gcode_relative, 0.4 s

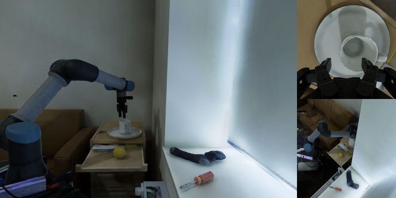R 755 206 337, -2 -6 -100, -28 -96 7, 61. Camera -278 -852 670, 79 61 -13, 61 -79 2

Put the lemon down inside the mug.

G91 G1 X-0.8 Y-0.5 Z1.8 A0.1 B-0.1 C-0.1 S85.0
